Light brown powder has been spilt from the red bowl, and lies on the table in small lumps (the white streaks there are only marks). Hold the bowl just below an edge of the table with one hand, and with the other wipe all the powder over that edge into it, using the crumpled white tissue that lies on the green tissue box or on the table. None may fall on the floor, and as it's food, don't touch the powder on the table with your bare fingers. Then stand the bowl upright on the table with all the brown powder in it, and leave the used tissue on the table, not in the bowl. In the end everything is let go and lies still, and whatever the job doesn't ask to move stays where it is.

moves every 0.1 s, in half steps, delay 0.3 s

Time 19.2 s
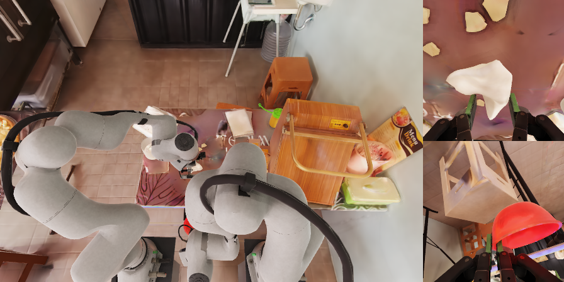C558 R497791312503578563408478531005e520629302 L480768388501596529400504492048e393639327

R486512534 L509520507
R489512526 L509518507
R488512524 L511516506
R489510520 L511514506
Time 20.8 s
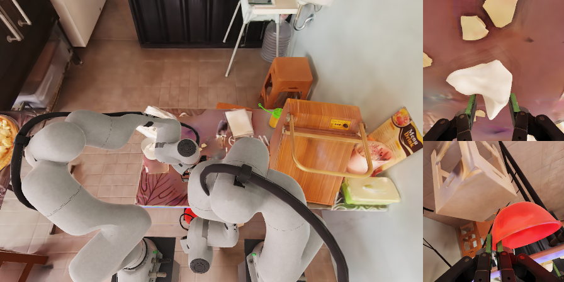C558 R497793323503577564408476532005e521631307 L481774388501595531400504493048e395643332

R496504500
R497504497
R498502496
R500502496
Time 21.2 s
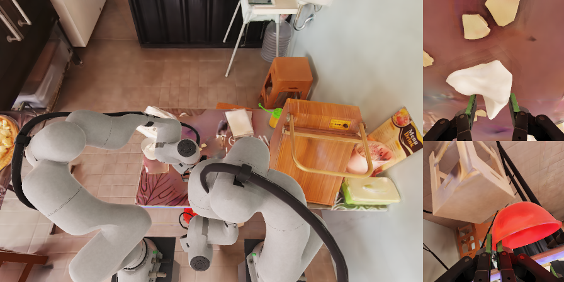C558 R496793324501577563408476531005e521631308 L482775388502595531400504493048e395643332

hold
hold
hold
hold
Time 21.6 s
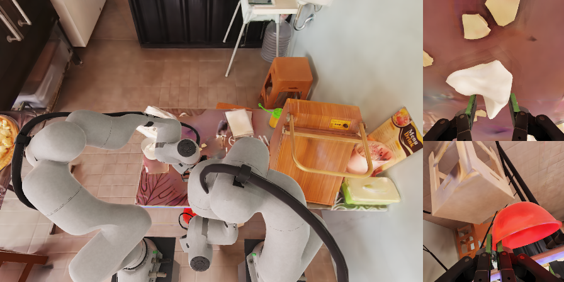C558 R495793324500577563408476530005e521631307 L482775388502595531400504493048e395643333

L498504479
L499506461497502499490
L498506444
L495504435
L491500432
